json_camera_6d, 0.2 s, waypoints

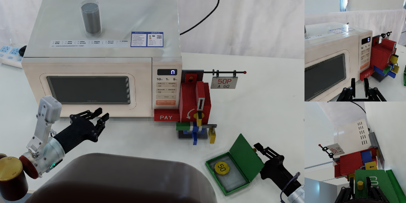R 290 139 993, -56 -67 48, -24 69 68, 26. L -129 34 911, 64 -50 58, 76 51 -40, 18. Camera 939, 0 -63 -78
{"right": {"position": [0.290, 0.139, 0.993], "rotation": [0.789, -0.267, 0.554, -0.242, 0.693, 0.679], "gripper": 0.026}, "left": {"position": [-0.129, 0.034, 0.911], "rotation": [0.097, -0.702, -0.705, 0.761, 0.509, -0.403], "gripper": 0.018}}

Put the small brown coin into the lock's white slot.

{"right": {"position": [0.309, 0.144, 0.960], "rotation": [0.788, -0.270, 0.553, -0.238, 0.695, 0.679], "gripper": 0.026}, "left": {"position": [-0.074, 0.046, 0.912], "rotation": [0.211, -0.712, -0.669, 0.660, 0.609, -0.440], "gripper": 0.047}}
